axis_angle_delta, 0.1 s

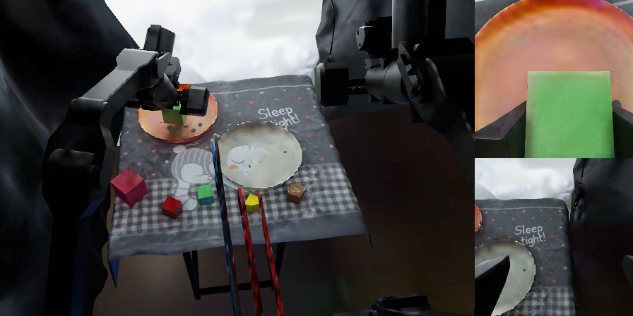R 350 -248 287, 78 0 -63, 0 -100 1, 86. L 561 95 56, 46 -12 -88, -26 -96 -1, 43. Camera -128 -1 710, 62 -5 -78, -9 -100 -1

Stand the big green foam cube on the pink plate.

right position: 0.0 0.0 0.0
left position: 0.6 -0.1 -1.0; rotation: -0.19 -0.19 -0.96 0.1; gripper: 3.3
